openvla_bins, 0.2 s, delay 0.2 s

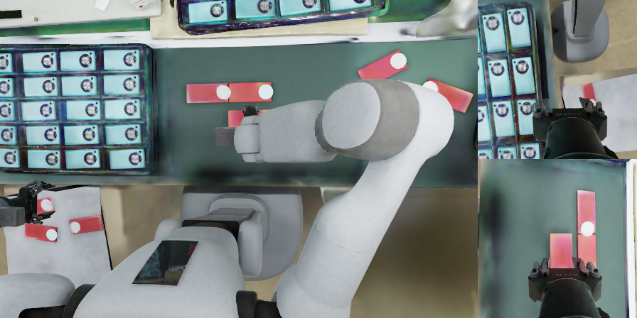R 30 -111 1034, -3 -26 97, -3 -97 -26, 54. L -530 115 1029, 18 -5 98, -5 100 6, 72. Camera 1215, -12 8 -99

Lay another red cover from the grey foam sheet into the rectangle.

128 128 128 128 128 128 32 110 139 138 128 128 128 180
